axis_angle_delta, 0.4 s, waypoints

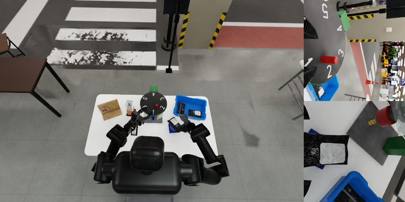R 427 -257 155, 46 35 -82, 60 -80 0, 94. L 458 10 358, 75 -60 -27, -62 -78 0, 49. Camera -106 -16 1473, 51 0 -86, 2 -100 1

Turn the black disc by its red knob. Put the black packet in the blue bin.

right position: 0.0 0.1 0.0; rotation: 0.26 0.61 0.75 0.2
left position: 1.9 -3.3 0.7; rotation: 0.33 0.50 -0.80 7.3; gripper: 4.8
